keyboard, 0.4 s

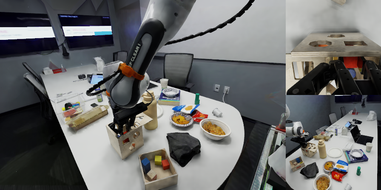R -123 416 456, 0 100 -2, -79 -1 -61, 29. Camera 542, -4 42 91, 100 9 0

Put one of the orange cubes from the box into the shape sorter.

> f4 x29
